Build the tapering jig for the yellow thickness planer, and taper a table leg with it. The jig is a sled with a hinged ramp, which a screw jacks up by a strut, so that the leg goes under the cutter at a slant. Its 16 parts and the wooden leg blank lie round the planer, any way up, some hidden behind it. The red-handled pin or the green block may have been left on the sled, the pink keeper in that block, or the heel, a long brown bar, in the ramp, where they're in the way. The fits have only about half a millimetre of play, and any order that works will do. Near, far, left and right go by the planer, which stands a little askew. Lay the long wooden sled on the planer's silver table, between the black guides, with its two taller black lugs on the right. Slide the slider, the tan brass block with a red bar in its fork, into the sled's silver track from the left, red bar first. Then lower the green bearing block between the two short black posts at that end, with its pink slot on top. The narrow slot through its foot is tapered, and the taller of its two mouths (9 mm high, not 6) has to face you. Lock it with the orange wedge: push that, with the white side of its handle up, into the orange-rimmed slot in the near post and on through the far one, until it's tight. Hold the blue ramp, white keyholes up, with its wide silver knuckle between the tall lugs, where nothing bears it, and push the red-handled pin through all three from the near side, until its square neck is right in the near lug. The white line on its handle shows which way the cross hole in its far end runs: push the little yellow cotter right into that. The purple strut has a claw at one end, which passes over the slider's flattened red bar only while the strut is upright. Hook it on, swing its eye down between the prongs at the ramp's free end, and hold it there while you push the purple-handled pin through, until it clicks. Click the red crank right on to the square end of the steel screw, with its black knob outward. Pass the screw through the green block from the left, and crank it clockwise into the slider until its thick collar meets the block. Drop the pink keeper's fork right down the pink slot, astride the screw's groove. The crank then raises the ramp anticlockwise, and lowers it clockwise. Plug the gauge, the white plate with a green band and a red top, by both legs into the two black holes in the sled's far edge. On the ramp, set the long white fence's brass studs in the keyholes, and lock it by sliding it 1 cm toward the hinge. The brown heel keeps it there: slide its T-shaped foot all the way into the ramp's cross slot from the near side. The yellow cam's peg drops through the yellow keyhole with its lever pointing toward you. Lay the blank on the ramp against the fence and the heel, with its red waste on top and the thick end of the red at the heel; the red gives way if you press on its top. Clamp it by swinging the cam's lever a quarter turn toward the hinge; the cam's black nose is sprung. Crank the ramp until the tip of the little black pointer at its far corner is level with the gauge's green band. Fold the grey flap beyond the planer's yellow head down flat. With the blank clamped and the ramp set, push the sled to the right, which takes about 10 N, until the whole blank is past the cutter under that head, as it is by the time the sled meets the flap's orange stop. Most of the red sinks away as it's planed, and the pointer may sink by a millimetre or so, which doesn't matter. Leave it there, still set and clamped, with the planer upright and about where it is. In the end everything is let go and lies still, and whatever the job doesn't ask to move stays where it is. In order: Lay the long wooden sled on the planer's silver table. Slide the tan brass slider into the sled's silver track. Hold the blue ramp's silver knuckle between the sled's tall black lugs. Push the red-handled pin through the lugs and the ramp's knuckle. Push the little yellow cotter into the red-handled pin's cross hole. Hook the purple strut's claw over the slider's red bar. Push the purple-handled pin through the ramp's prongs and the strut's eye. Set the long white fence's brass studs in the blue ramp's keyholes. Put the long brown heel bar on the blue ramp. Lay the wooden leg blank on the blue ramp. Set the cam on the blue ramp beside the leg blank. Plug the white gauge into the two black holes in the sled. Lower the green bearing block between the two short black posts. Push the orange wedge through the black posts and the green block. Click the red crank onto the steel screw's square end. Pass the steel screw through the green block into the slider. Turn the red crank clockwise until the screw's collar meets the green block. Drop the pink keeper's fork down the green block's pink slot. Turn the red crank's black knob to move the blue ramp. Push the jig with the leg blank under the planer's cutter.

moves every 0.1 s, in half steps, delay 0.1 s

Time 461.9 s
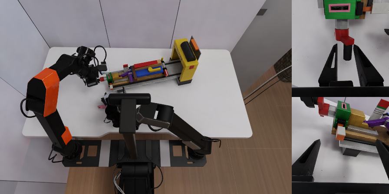C562 R464704371482514597594474521097 L443699382519594529524524406028

L496502498
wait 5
R518478497494500499500
R537454496490498500500
R549428497490496502500
R534436500496498505500
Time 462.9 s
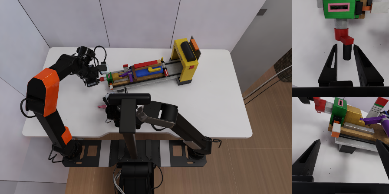C562 R469701369481521596593473525097 L443699382519594528524523406028

R541444503496500505500
R553454502491498501500
R565448506487498499500
R543450506495500503500
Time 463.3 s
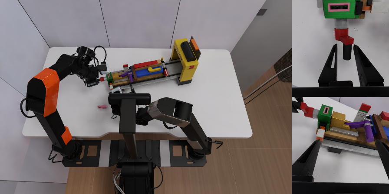C562 R478694370480527594592474528097 L443699382519594528524523406028

R546454507495502503500 L498490497
R559466508490500500500 L494478492
R574462512489502498500 L494468492499500498500
R550462509495502503500 L498474497
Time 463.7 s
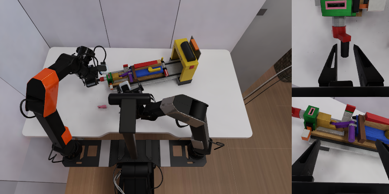C562 R488688372480533592592474529097 L442697380518595526524522405028

R551468506495502503500 L502480489498500501500
R562478508490502500500 L507482478495500506500
R578474511487504499500 L511478473491500508500
R552472508495502503500 L511484485496502505500
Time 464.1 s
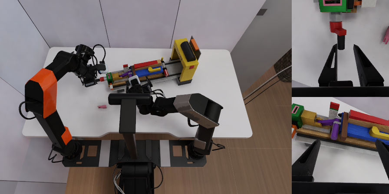C562 R498684373481539590592476530097 L442693376515596523524519405028

R552474505495502503500 L517504483493502507508
R562482505490502500500 L524522471486502515508
R580480510489504498500 L531528464481504518505
R552478505494504502500 L524520478488504511500
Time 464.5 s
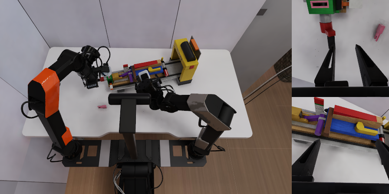C562 R509682375482545587593477530097 L445695371507598516522514404035

R553480502494504502500 L523530481489506512500
R562486501491502501500 L523542474488504518500
R581482504491506501500 L530552467483506521500
R553482499496504501500 L520536476488506514500
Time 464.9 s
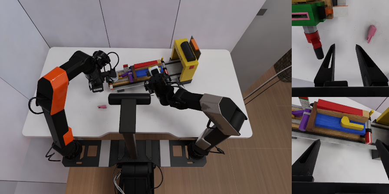C562 R520680376484551585593479530097 L449700367497600509519510402036

R551482496494504502500 L516538474488506514500
R561486494492504503500 L514544468488504518500
R581480497492506503500 L517554459486506522500
R581476490493506505500 L511550453487508524500
